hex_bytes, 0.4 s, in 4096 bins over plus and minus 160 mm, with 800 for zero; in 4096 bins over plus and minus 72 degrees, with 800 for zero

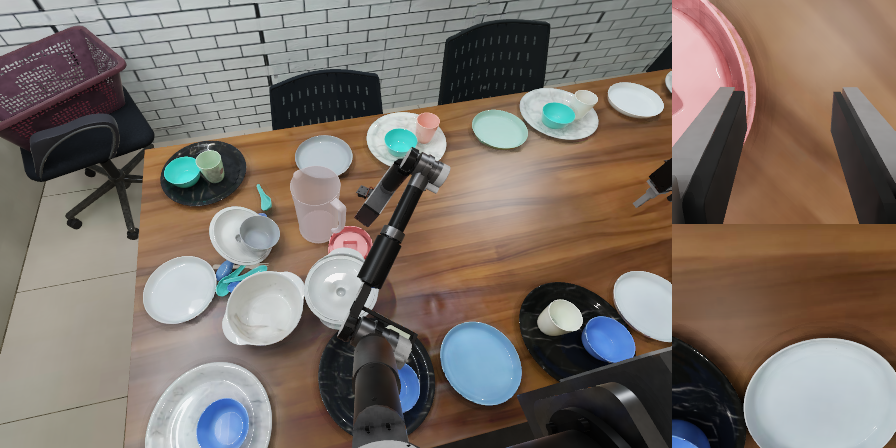R 748 688 494, -2 100 4, 98 1 20, 82. L 84 838 559, -22 96 19, 54 -4 84, 24. Camera 941, 0 85 53, 100 0 0

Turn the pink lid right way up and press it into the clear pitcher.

80080080080080080002B79370D9E67F97F97EFB4F
